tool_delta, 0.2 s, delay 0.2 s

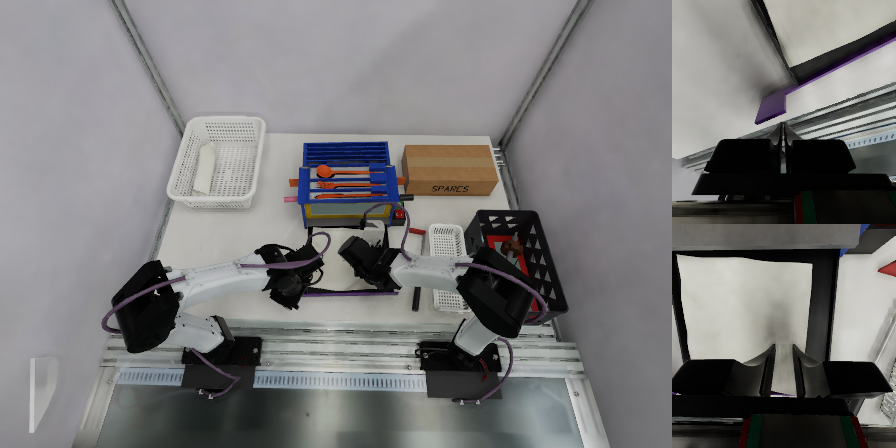R 82 927 414, -3 75 66, 100 1 3, 25. L -127 915 292, 7 99 15, 88 1 -48, 0. Camera 960, 0 86 51, 100 0 0

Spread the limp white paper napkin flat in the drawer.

R495504506498500499499 L500500500
